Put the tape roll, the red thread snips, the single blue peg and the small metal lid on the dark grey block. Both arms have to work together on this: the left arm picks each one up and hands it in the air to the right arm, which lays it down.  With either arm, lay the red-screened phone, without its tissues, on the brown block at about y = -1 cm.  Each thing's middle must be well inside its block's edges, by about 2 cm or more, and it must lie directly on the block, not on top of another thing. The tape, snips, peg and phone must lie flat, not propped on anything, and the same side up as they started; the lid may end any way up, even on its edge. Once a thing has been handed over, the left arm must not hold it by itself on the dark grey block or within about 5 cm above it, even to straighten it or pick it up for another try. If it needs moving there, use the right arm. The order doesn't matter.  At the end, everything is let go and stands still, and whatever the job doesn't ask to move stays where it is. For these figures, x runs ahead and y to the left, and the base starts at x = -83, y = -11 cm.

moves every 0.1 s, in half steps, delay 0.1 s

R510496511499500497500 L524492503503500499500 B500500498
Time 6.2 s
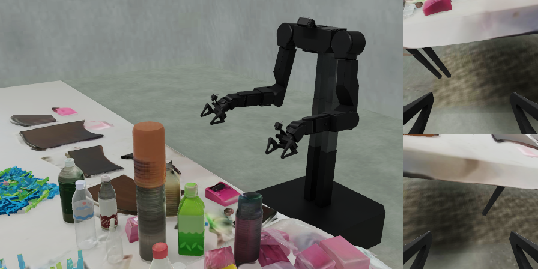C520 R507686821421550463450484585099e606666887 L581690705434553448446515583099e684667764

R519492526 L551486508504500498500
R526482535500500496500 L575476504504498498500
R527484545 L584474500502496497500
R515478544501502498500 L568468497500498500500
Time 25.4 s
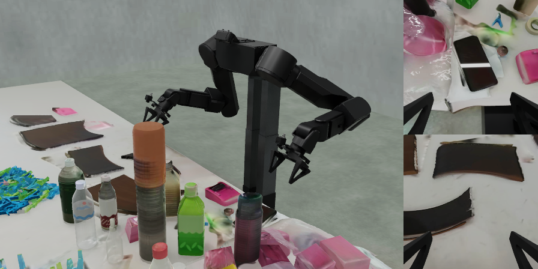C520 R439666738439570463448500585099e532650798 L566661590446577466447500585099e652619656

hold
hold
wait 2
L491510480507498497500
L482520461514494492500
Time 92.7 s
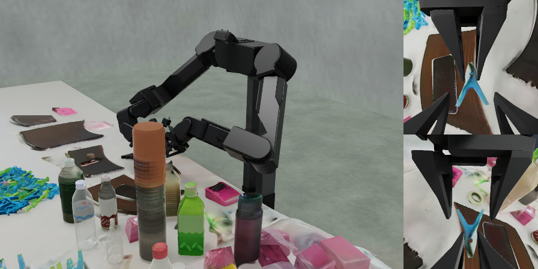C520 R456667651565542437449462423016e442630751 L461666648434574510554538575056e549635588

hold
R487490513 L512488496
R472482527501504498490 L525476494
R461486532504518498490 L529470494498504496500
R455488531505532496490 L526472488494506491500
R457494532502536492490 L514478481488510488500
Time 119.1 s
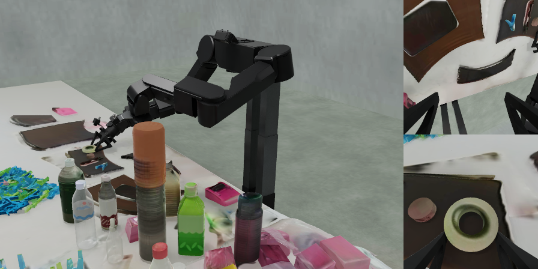C520 R373693735431559458448500585062e472642790 L441640642492592538449464578085e509590589

R500502500498500499525
R500500500498500499518
hold
hold
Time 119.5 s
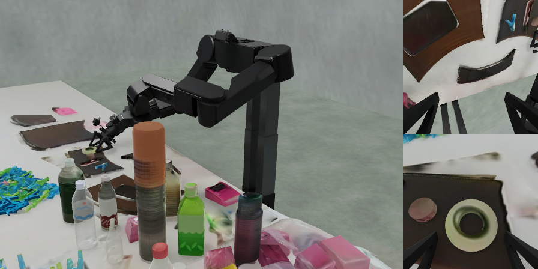C520 R374694735431559457447500585085e472642790 L441640642492592538449464578085e509590589

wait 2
R506480506
R513460510
R520430513
R522410525
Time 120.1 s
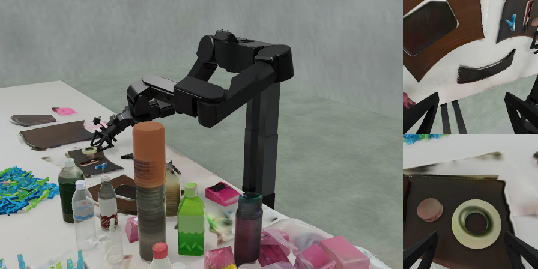C520 R376691734433560457448503585085e473641791 L442640642492592538448464578085e509590589

R519398526502500508500
R520396517502498508500
R521412511499496506500
R518424513501498506500
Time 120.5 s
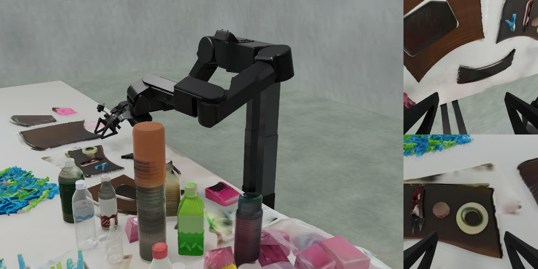C520 R380676738432560457448503586085e478638799 L442640642492592538448464578085e509590589

R509454512
R503472502501498506500
R500486504
R501488506
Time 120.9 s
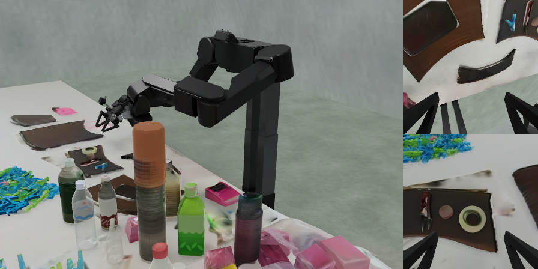C520 R382670739432560457448502585085e480636802 L442640642492592538448464578085e509590589

R501488506
R501488506
R500490507
R500490507
R499492506
R499490506
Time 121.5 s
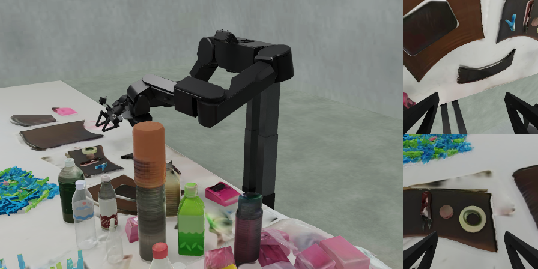C520 R382669739432559457448502585085e480636802 L442640642492592538448464578085e509590589

R499490506
R499490506
R499492506
R499492506
R500494504
R501496503
R501496503
R500496504
R500496504
R498496503
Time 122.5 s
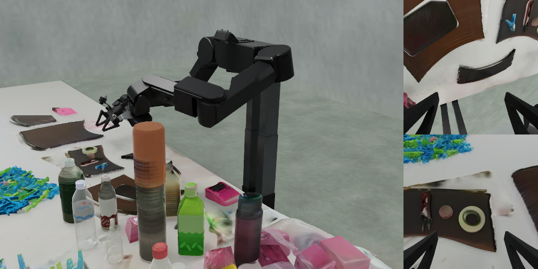C520 R382669739431559458448501585085e480636802 L442640642492592538448464578085e509590589

hold
hold
hold
hold
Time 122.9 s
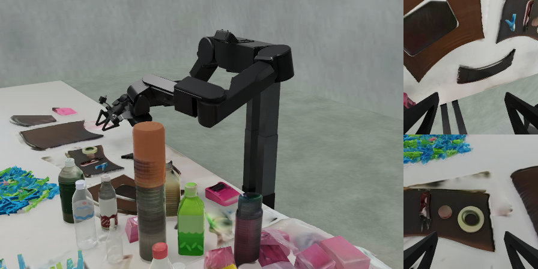C520 R382668740431559458448501585085e480635802 L442640642492592538448464578085e509590589

done
